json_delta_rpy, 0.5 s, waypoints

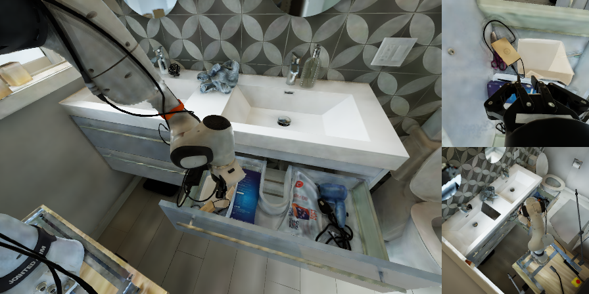R 431 -310 -167, -2 -1 -100, 96 28 -2, 35. Camera 122 -491 451, 61 35 -71, 45 -89 -5

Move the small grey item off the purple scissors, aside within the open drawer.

{"arm": {"position": {"x": 4.3, "y": -1.9, "z": -1.1}, "rotation": {"roll": 0.3, "pitch": -1.1, "yaw": 0.1}, "grip": 0.39}}
